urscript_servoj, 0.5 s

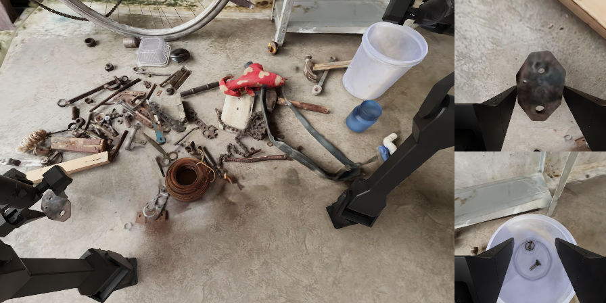R joints -35 112 115 -47 0 0, 437 -617 259, 58 -42 -70, -57 -82 1, 56. L joints 37 93 61 -60 0 2, 213 474 57, -2 -1 -100, 58 -82 -1, 58. Camera -11 38 653, 41 -11 -91, -24 -97 0
servoj([-0.6103, 1.9563, 2.0044, -0.8172, 0.0082, -0.0084]) # right
rq_move(88) # right
servoj([0.6488, 1.6299, 1.0730, -1.0396, -0.0036, 0.0396]) # left
rq_move(84) # left

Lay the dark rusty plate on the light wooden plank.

servoj([0.6304, 1.6853, 1.1387, -1.0502, -0.0005, -0.1021]) # left
rq_move(203) # left
